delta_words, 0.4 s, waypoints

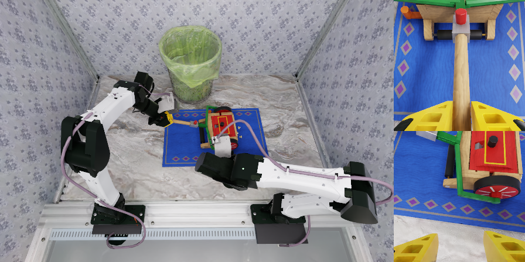R 72 683 287, -11 74 66, 99 1 16, 39. L -117 708 463, 61 79 1, 6 -3 -100, 14. Camera 853, -1 87 50, 100 1 0

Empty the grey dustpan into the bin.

R right 0 open 1 L right 2 up 6 away 6 tipaway 2 cw 1 close 14
